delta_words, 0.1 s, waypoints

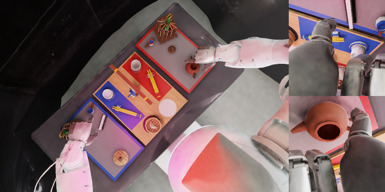R 290 933 257, 0 100 0, 86 0 -50, 92, tips -62 -42 199, -62 -154 199, -25 -78 96, -5 -80 91, 13 -87 81. L -260 859 -85, 0 100 0, -30 0 95, 62, tips -54 60 199, -54 133 199, -27 76 99, -5 79 94, 13 84 84. Camera 1010, 0 100 9, 100 0 0

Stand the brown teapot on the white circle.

R down 29 near 1 cw 7 open 3t500500500i500501500 L right 0 tipaway 0 open 2t500501500i501499500m500500500
